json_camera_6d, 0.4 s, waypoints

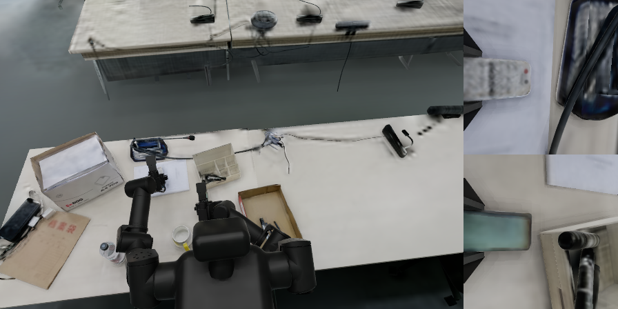R -140 261 1432, -9 4 100, 99 -13 10, 46. L -396 133 1523, -13 2 99, 97 -22 13, 48. Camera 1366, -1 -55 -84
{"right": {"position": [-0.140, 0.261, 1.432], "rotation": [-0.133, -0.991, 0.027, 0.987, -0.130, 0.095], "gripper": 0.046}, "left": {"position": [-0.396, 0.133, 1.523], "rotation": [-0.219, -0.976, -0.013, 0.967, -0.219, 0.126], "gripper": 0.048}}

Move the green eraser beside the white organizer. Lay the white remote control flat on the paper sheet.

{"right": {"position": [-0.137, 0.258, 1.435], "rotation": [-0.149, -0.989, 0.017, 0.986, -0.148, 0.083], "gripper": 0.066}, "left": {"position": [-0.394, 0.132, 1.523], "rotation": [-0.219, -0.976, -0.011, 0.967, -0.219, 0.128], "gripper": 0.067}}
